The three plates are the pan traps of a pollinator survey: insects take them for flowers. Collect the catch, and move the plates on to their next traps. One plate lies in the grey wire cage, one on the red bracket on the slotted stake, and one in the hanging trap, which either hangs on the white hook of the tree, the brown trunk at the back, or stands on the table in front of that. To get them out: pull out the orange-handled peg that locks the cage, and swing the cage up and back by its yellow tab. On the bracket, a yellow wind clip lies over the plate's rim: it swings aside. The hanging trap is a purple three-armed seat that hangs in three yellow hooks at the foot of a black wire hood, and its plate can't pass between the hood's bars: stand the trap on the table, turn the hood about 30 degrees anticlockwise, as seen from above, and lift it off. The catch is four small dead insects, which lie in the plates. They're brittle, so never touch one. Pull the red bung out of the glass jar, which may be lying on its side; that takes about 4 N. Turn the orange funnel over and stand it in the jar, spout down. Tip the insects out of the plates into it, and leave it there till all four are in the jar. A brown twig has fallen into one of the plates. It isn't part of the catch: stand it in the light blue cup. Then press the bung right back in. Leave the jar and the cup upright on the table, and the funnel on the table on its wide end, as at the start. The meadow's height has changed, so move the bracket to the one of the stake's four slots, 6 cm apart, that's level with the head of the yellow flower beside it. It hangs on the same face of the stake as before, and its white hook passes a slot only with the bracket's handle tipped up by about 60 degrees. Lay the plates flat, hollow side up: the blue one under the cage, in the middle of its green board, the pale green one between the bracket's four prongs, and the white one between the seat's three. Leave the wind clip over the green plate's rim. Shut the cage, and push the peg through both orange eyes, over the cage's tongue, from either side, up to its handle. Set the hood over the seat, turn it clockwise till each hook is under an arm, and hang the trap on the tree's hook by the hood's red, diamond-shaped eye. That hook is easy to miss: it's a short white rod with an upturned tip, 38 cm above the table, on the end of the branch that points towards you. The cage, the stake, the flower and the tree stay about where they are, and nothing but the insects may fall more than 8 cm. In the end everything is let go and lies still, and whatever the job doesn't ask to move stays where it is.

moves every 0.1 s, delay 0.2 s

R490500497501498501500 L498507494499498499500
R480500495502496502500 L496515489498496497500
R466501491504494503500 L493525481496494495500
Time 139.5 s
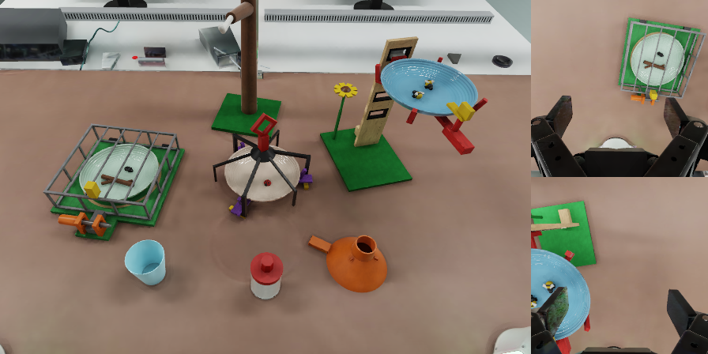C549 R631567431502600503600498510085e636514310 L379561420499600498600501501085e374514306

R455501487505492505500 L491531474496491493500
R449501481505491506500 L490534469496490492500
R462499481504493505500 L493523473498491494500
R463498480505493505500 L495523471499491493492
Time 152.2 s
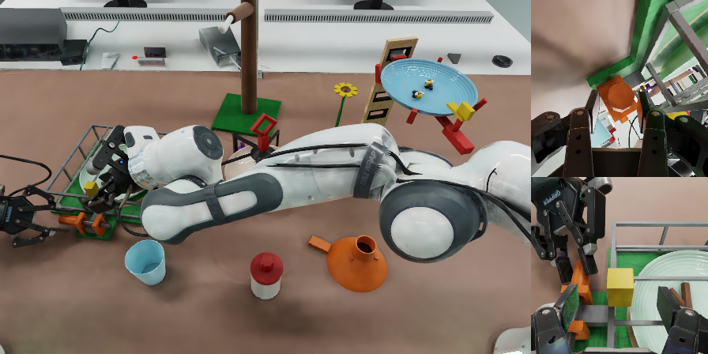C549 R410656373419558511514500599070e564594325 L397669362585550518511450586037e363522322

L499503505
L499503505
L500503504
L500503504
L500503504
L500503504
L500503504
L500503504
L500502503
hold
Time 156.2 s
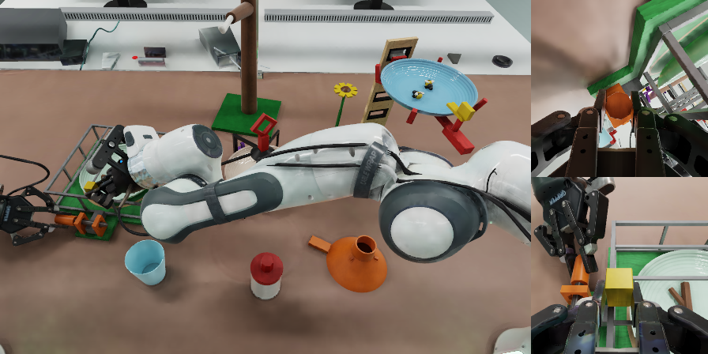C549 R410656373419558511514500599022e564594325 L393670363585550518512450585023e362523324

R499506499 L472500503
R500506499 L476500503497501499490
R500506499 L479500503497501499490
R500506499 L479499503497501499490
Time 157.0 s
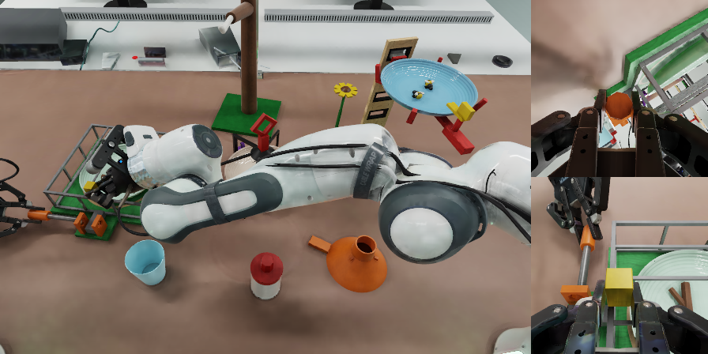C549 R410656374419558511514500599022e564595325 L378670366584550520512448584023e357525325

R500506499 L487499499496501499490
R500506499 L487498499496501499490
R500506499 L488498498496501498490
R500506499 L491498498496501498490
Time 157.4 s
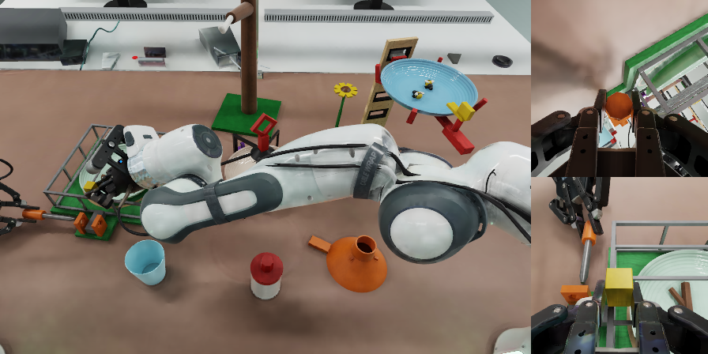C549 R410656374419558511514500599022e564595325 L375670367584550520512448584023e356526326

R500506499 L494499497496501498490
R500506499 L496499497496501499490
R500506499 L496499496496501499490
R500506499 L496498497496501499490
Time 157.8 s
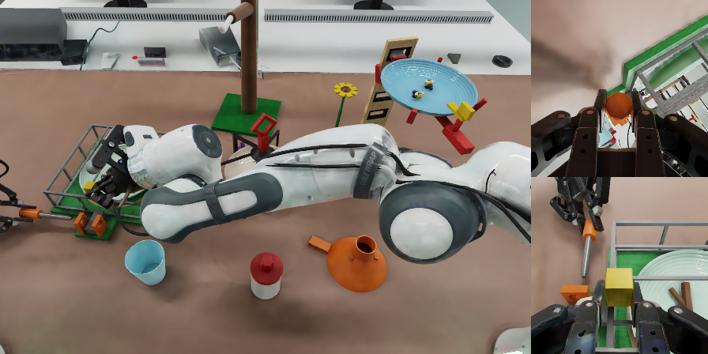C549 R410656373419558511514500599022e564595325 L373670367584550520511447584023e355526326

R500506499 L496498497496501499490
R500506499 L496498497496501499490
R500506499 L496498497496501499490
R500506499 L496498497496501499490
R500506499 L497498498497501499490
R500506499 L498499499
R500506499
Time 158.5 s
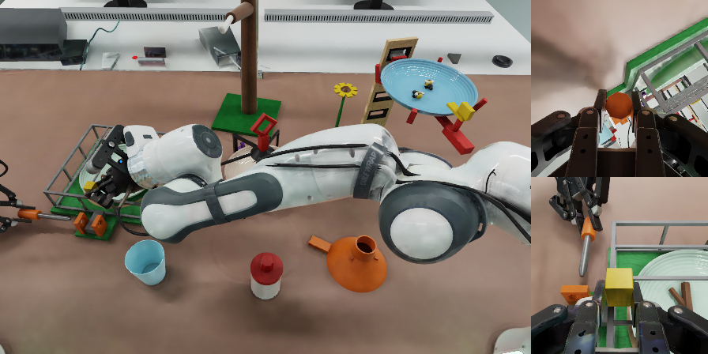C549 R410656373419558511514500599022e564595325 L373670366585550518512449585023e355526326

R500506499
R500506499
R500506499
R500506499
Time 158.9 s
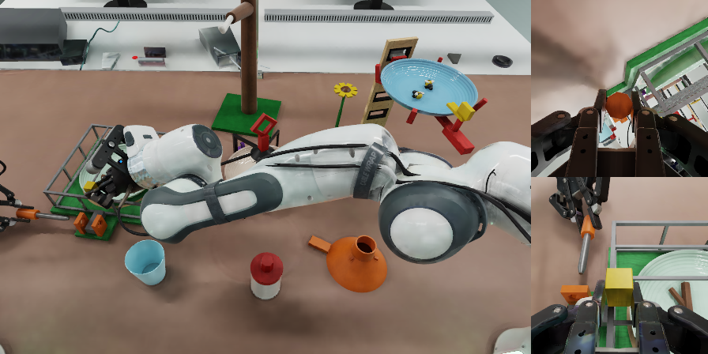C549 R410656373419558511514500599022e564595325 L372669366585550517512450586023e355526326

R500506499
R500506499
R500506499 L497496502499503501490
R500506499 L493491505497506502490
R500506499 L486484512494511504490
R500506499 L480479519492516506490
R500506499 L476479525491519508490
R500506499 L475482529491521509490
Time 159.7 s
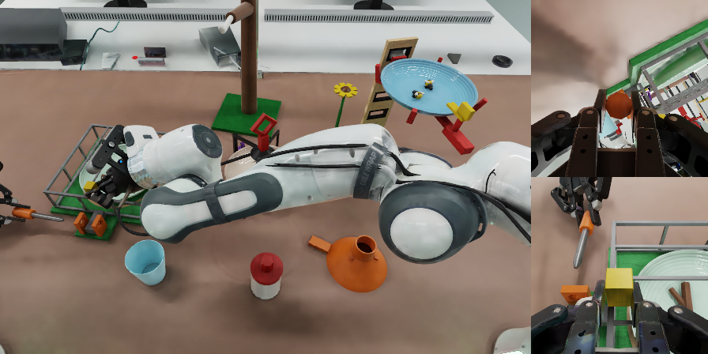C549 R410656373419558511514500599022e564595325 L369668366585552508519455587023e355526327

R500506499 L475488532490522510490
R500506499 L475496533490522510490
R500506499 L474504537489523510490
R500506499 L474509540489523509490
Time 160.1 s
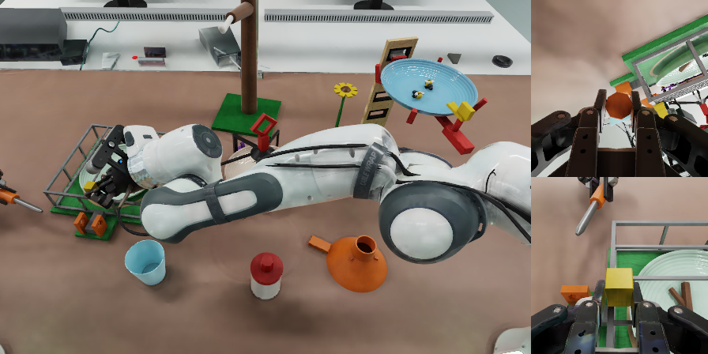C549 R410656373419558511514500599022e564595325 L361661373580558484541466585023e356528329

R500506499 L475512544489523509490
R500506499 L477514547490523509490
R500506499 L485513539493518507490
R500506499 L487512540494517506490
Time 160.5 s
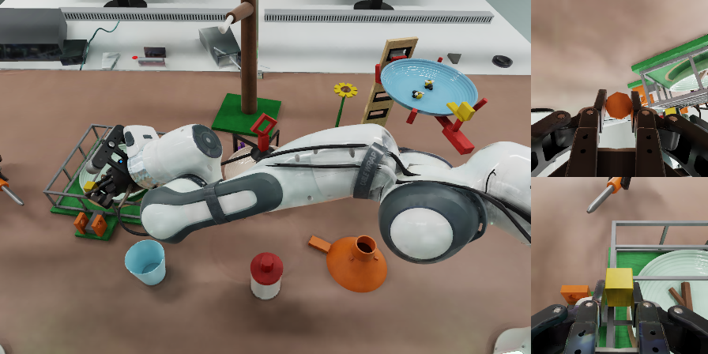C549 R410656373419558511514500599022e564595325 L351660382567563460562481576023e357536339

R500506499 L486511542494517506490
R500506499 L488509538495515505490
R500506499 L490514539496514505490
R500506499 L493518536496513505490
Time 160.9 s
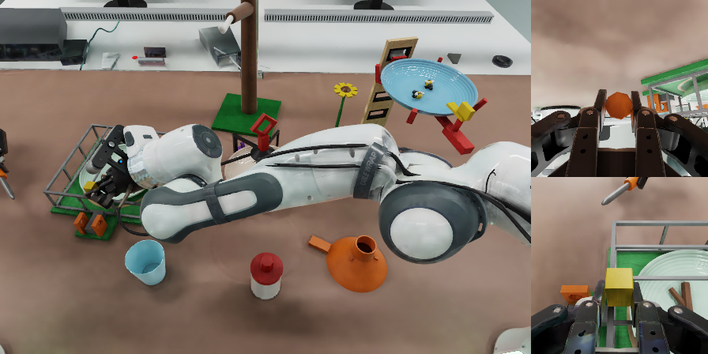C549 R410656373419558511514500599022e564595325 L345663391554563445576492565023e357548349

R500506499 L497519531497511504490
R500506499 L501521525499508502490
R500506499 L504521518500505500490
R500506499 L505519513501503499490
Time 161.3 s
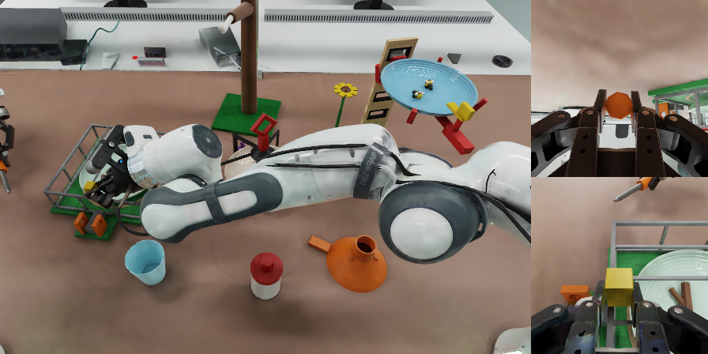C549 R410656373419558511514500599022e564595325 L341667399544563436583500556023e356560355

R500506499 L506514510
R500506499 L506511509
R500506499 L507509509
R500506499 L507509508
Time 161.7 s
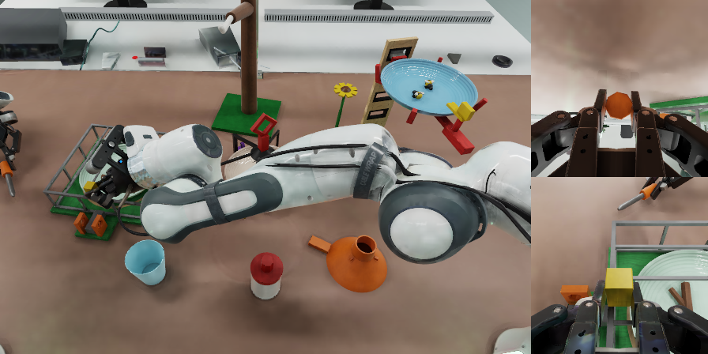C549 R410656373419558511514500599022e564595325 L340672401541563434584502554023e356567358

R500506499 L507510508
R500506499 L508511509502501498490
R500506499 L508510509502501498490
R500506499 L508508510503501498490
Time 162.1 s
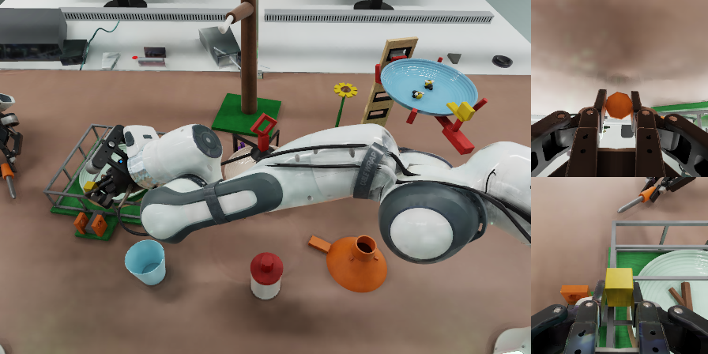C549 R410656373419558511514500599022e564595325 L340674401541562433584502554023e356569358

R500506499 L508505510503501498490
R500506499 L509503510503501498490
R500506499 L509503509503501498490
R500506499 L509503509503501498490
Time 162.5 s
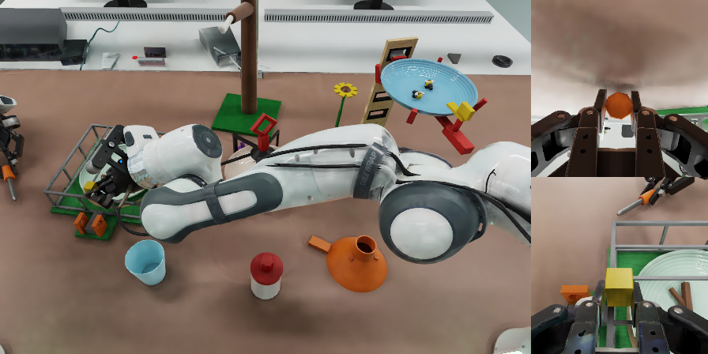C549 R410656373419558511514500599022e564595325 L339676401541562433584503554023e356570359

R500506499 L509503508503501498490
R500506499 L509503508503501498490
R500506499 L508503508503501498490
R500506499 L508503508503501498490
R500506499 L508503508503501498490
R500506499 L509503508503501498490
R500506499 L508503508503501498490
R500506499 L507503508503500498490
R500506499 L505503507503500499490
R500506499 L505503507
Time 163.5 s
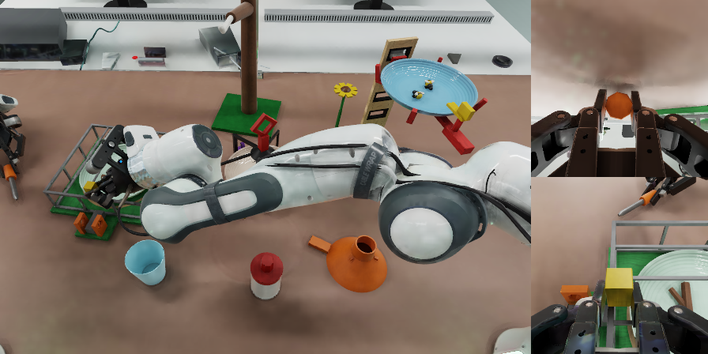C549 R410656373419558511514500599022e564595325 L340676401541562433585502553023e356570359

R500506499 L505503507
R500506499 L505503507
R500506499 L506503507
R500506499 L505502506
R500506499 L504501504
R500506499 L503500503
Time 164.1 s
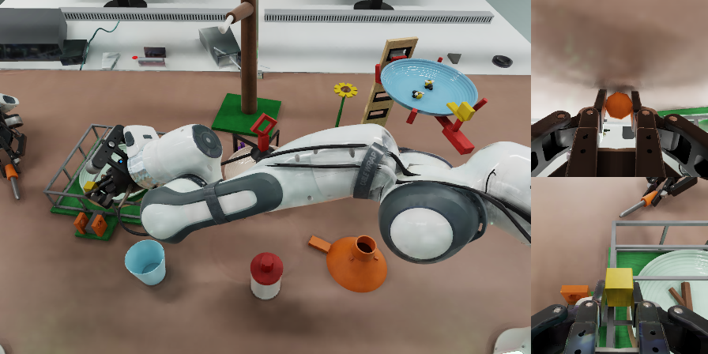C549 R410656373419558511514500599022e564595325 L341676402541563434585501553023e356570359

R500506499 L502500503
R500506499 L502500503
R500506499 L502499502
R500506499 L502500502
R500506499 L502500502
R500506499 L502500502
R500506499 L502500502
R500506499 L502500502
R500506499 L502500501
R500506499 L502500501
R500506499 L502499501
R500506499 L502499501
R500506499
R500506499
R500506499
R500506499
R500506499 L501499500500500499515
R500506499 L501499500500500499515
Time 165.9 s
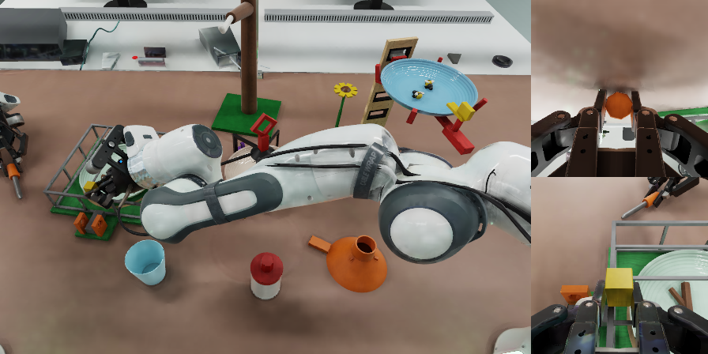C549 R410656373419558511514500599022e564595325 L341677403541563434585501553023e356570359

R500506499 L501499500500500499515
R500506499 L501499500500500499509
R500506499
R500506499
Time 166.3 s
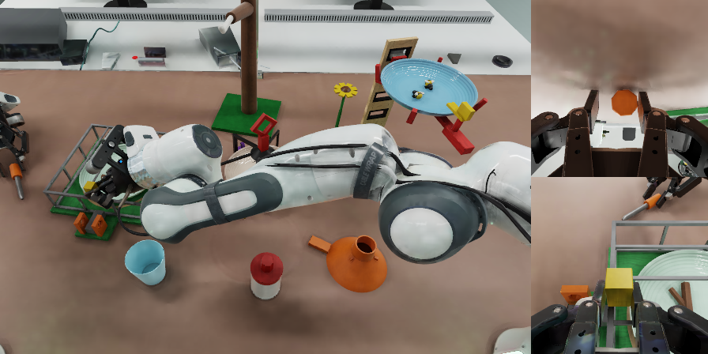C549 R410656373419558511514500599022e564595325 L341677403541563434585500553038e356570359

R500506499
R500506499
R500506499
R500506499
R500506499
R500506499
R500506499
R500506499
R500506499
R500506499
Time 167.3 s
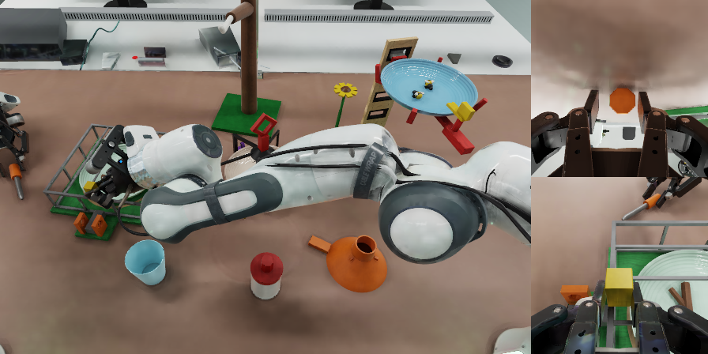C549 R410656373419558511514500599022e564595325 L342676403541563434585500553038e356570359

R500506499
R500506499
R500506499
R500506499
R500506499
R500506499
R500506499
R500506499
R500502499
R499499499
R499499499500500500530
R499499499500500500530
R499499499500500500530
R499498500501500501521
R499496501501500501510
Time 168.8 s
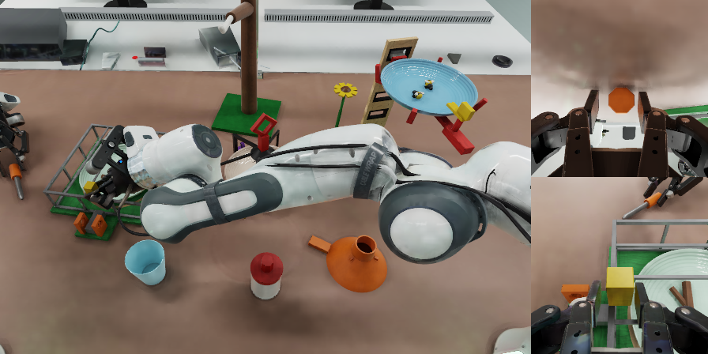C549 R410656373420559510513501599037e564595325 L342676403541563434585500553038e356570359

R499496501
R499496501
R499496501
R499496501
R499496501
R499496501
R499497501
R499498500
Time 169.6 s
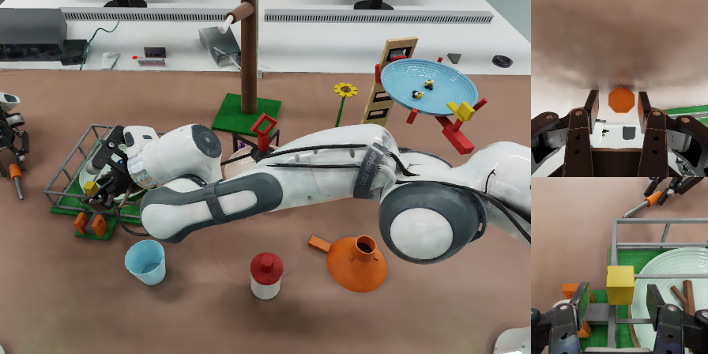C549 R410656373420559510514501599052e564595325 L342676403541563434585500553038e356570359

hold
hold
hold
hold
hold
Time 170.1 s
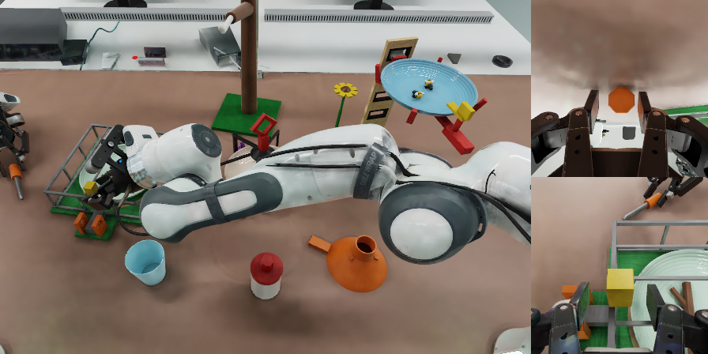C549 R410656373420558511514501599052e564595325 L342676403541563434585500553038e356570359

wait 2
R507493499 L498491502
R513486498 L497482505
R527476495 L497467510501500501500
R541468493 L497455514502501501500
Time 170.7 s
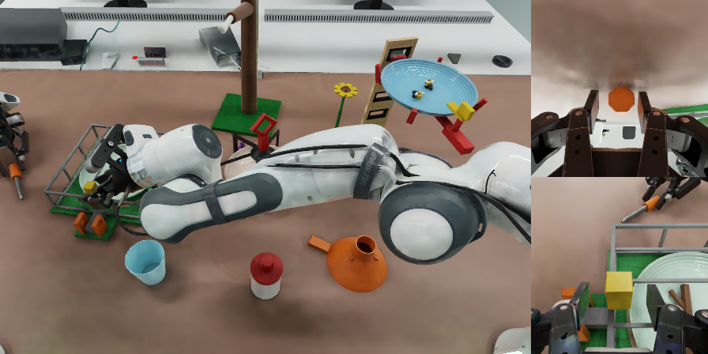C549 R409655374419557512514500599052e565593326 L342676403541563434585500553038e355570359

R553471491499498496500 L507457517506503502500
R563477489499497495500 L517462518510505503500
R569486487499497494500 L526470517512507504500
R559495487499497494500 L525480510510506504500
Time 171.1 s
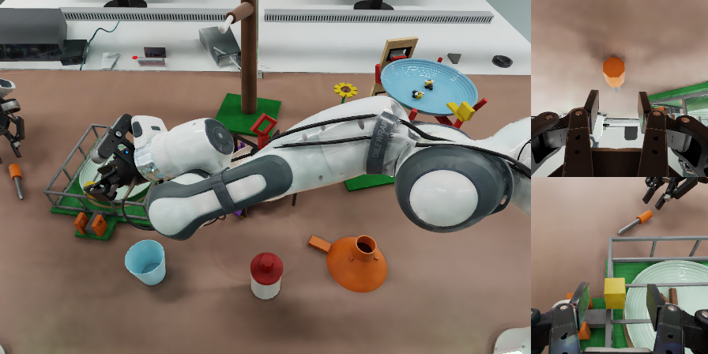C549 R415646374417554514516500599052e568581330 L341666408540565435586498551038e356567358

R560498486500497494500 L528485501511507504508
R560498487500498495500 L527488494512507504508
R563496487500498496500 L528487490514508504507
R555497489500498495500 L523486486511507504500
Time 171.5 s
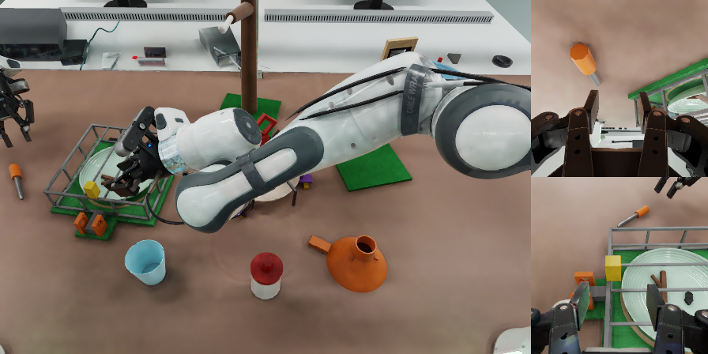C549 R427642373417555512515500599052e577566337 L349660415535573441589495546042e362559356

R558496490500498495500 L524483481511508504500
R560495491500499495500 L524483477512509505500
R565494490500499496500 L526483476514510505500
R557496491500499496500 L522486476512509505500
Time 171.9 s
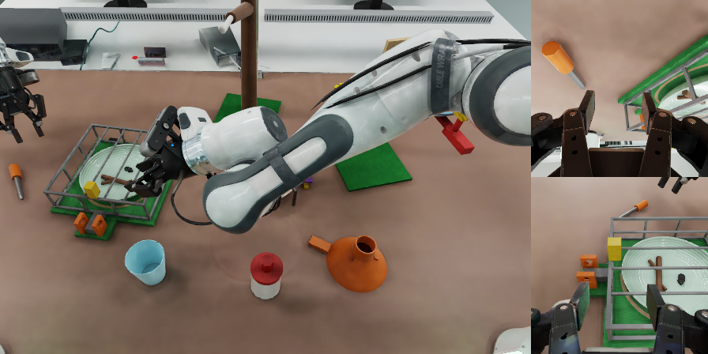C549 R439640371417555512514500599052e585558341 L357657416531580448591491541046e368548350

R559497491499499496500 L524485473512509505507
R561496491499499496500 L525485471513510505507
R564495490499500496500 L527484470515511505507
R556497492499500496500 L523486472513509505500
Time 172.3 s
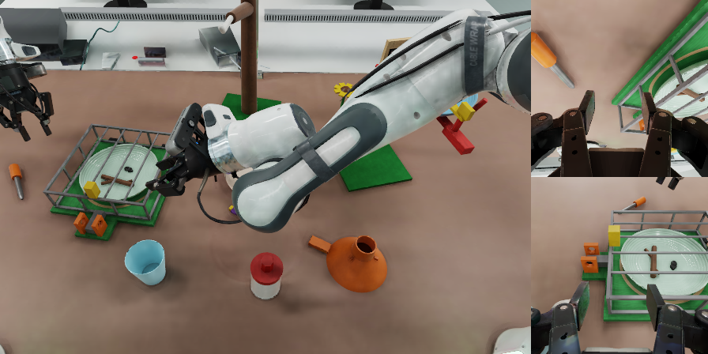C549 R451637370417555511514500599052e594551343 L365653413526586456594489534049e373537342

R558497491499501495500 L525484470513510505500
R560496490499501496500 L525484470514510505500
R564495489499501496500 L528483469515511505500
R557497491498501496500 L523485472513509505500
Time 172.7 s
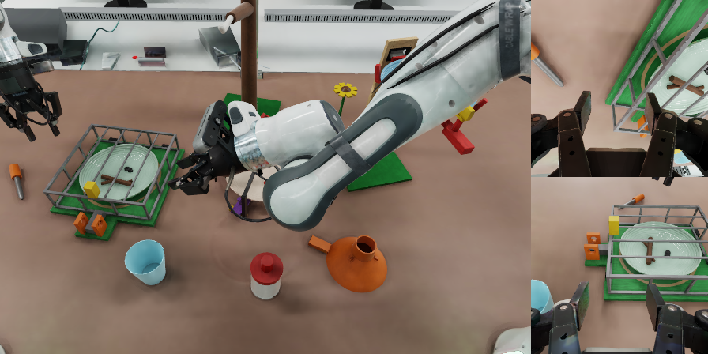C549 R462635369417555511513499599052e603545346 L372649409520591465596489525053e376527331

R560498492498502495500 L525484470514509505507
R561497492498502495500 L525484469515508505507
R564496490498502496500 L529483467516509506507
R557499491498502496500 L524485470513507505500
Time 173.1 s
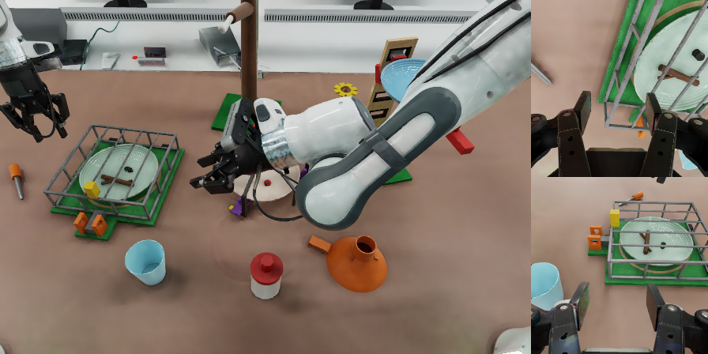C549 R474632368417555511512499599052e612540346 L380646405516595474598488516056e376520319

R559500491498502495500 L525483467514507505500
R560500491498502495500 L525482466515507505500
R563498490498503495500 L528482464517507506500
R556501492498503495500 L524484467514506505500
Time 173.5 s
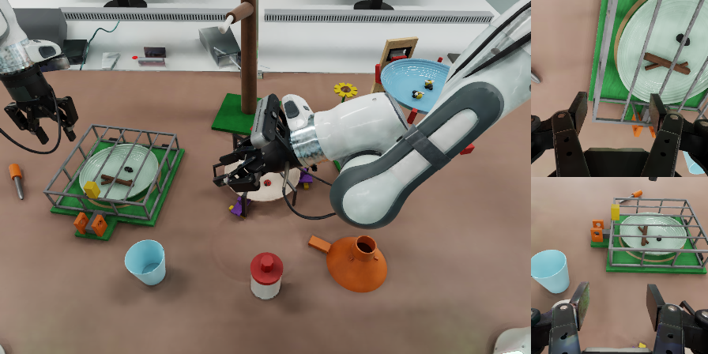C549 R486629367417554510511499599052e623536345 L388643399512598484599489507060e376515307

R557503492499503495500 L525483463515506505507
R558503491499503495500 L524483460516507505507
R561502490498503495500 L526483457517507505507
R552505492498503494500 L521485462514506504500
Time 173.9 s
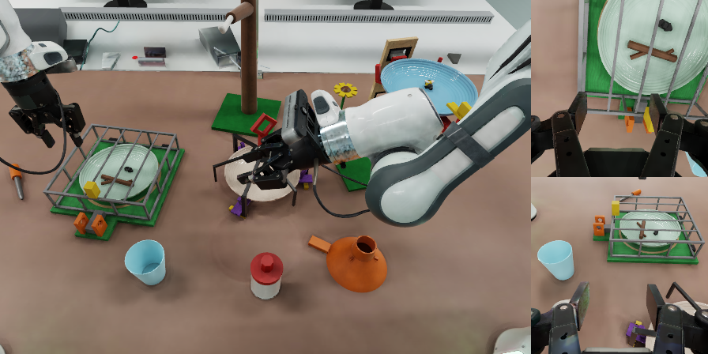C549 R498626366416554510511499599052e634532344 L396639392508600495600492500063e374512294

R547508493498504494500 L519486459514506503500
R540512492498503493500 L518488458515506503500
R536512491498503493500e519486478 L519490455516506504500
R530513493498503493500 L518505460514505504500
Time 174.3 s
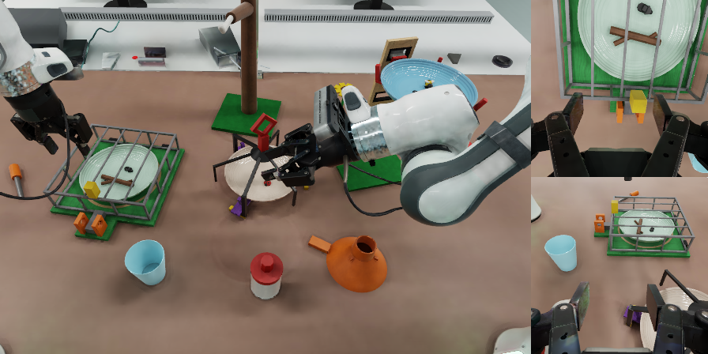C549 R508623366415553510511499599052e644530341 L403636384506600503600494493067e371511282

R524514494498503493500 L515520468513504503500
R519517496499502493500 L508532482510503502500
R515518496499502493500 L503537492507502502500
R514517497499502493500 L502530498505501502500
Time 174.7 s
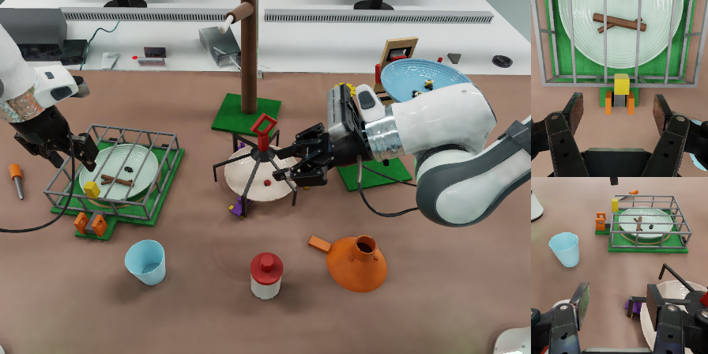C549 R514621365416553510512500599052e650529338 L409638373504599513599497488067e369511271

R514517497499502493500 L503527502504501502500
R514517498499502494500 L503524504504501502500
R514517499499502494500 L502522503504501502500
R515517499499502494500 L502518502503501502500
